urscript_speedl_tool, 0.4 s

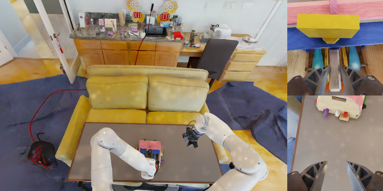R 351 1033 473, -17 98 -3, -16 1 99, 33. L 73 1167 404, 6 87 49, 99 0 -13, 19. Camera 1451, 2 74 67, 100 -3 0

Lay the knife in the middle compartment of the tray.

speedl(in_tool([0.000, 0.000, 0.000, 0.00, 0.00, 0.00]), a=5) # right
rq_move(154) # right
speedl(in_tool([0.015, 0.006, 0.059, 0.06, 0.09, -0.08]), a=5) # left
rq_move(255) # left
